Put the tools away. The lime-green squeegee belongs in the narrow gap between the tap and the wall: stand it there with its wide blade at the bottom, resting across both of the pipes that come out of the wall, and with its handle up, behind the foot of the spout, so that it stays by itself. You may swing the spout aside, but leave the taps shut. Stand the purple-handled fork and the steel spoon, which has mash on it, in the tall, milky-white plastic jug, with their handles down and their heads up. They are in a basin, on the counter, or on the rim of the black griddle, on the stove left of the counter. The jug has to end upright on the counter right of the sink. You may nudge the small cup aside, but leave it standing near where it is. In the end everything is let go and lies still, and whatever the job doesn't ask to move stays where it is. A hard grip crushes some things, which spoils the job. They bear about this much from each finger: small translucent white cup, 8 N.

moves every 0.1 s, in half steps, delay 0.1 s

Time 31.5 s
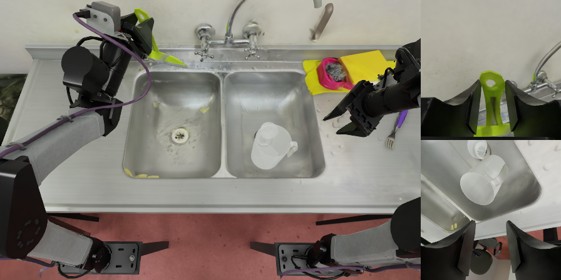C567 R584642321488594533570531436044 L458597374531467589595501467036

R721538550553502411500 L484496641493456481490
R725526554556504410500 L516510624489472488490
R727516558557504409500 L536516616488482492490
R729506559558506407500 L535518590487488496490
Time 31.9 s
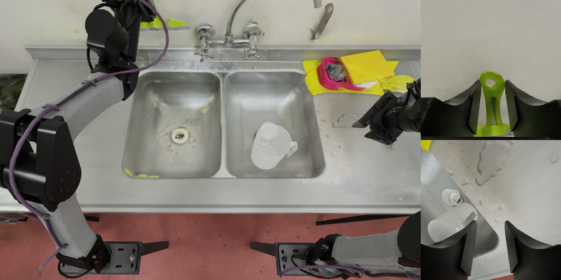C567 R611655323516584551577522440041 L456593396510463592599493486036

R727502561558506407500 L531522570487492499490
R692520556548506419495 L517526542489494501490
R654536544539506433495 L507522525490494502490
R600524533527504449500 L502520515492496500490
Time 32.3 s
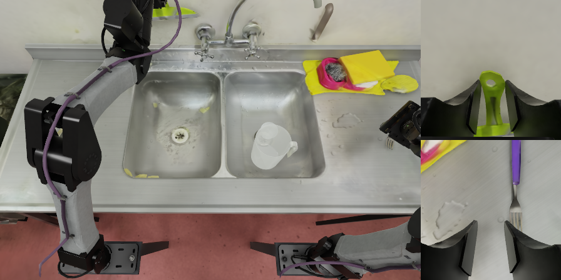C567 R638664328540562567581511442038 L461593406507464593599491489036

R568506526522506461500 L504516514493496502490
R549482520517506469500 L505512512494498500490
R540478512514506475500 L505512512496498502490
R531484504507508480500 L505512510
